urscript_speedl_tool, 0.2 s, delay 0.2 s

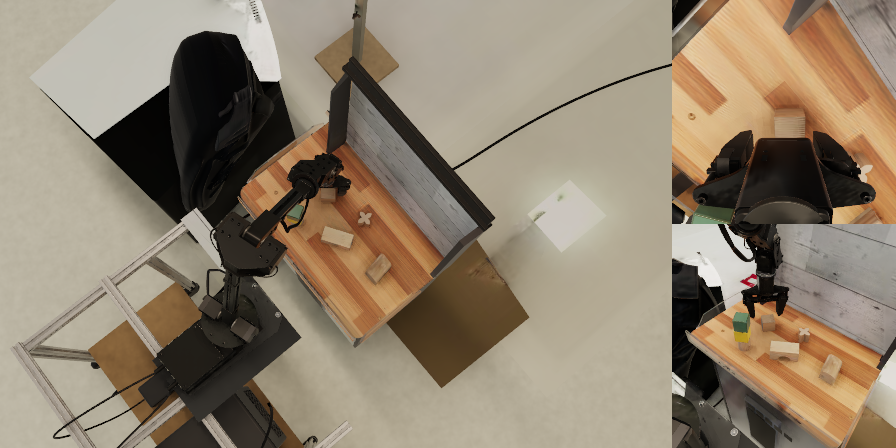R -21 1374 373, 0 100 0, 100 0 -2, 55. Camera 1432, 0 98 21, 100 0 0

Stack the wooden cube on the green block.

speedl(in_tool([0.002, 0.006, 0.027, 0.00, 0.00, 0.00]), a=5)
rq_move(0)
